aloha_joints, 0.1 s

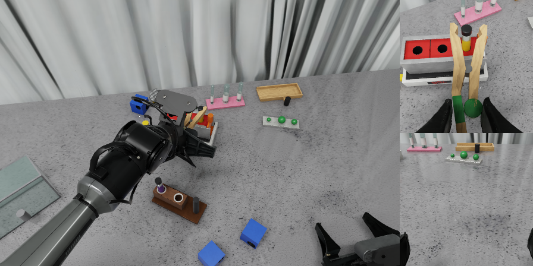R joints 2 -1 3 0 18 -3, 179 -283 55, 97 6 -25, 7 -100 3, 100. L joints -39 95 -86 11 43 -18, 387 33 155, 66 -32 -68, -45 -89 -1, 25. Camera 8 50 657, 60 -8 -80, -14 -99 0
[-0.686, 1.659, -1.493, 0.187, 0.744, -0.319, 0.25, 0.036, -0.019, 0.049, -0.004, 0.318, -0.045, 1.00]

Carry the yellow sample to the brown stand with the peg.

[-0.679, 1.663, -1.532, 0.167, 0.757, -0.305, 0.15, 0.036, -0.019, 0.049, -0.004, 0.318, -0.045, 1.00]
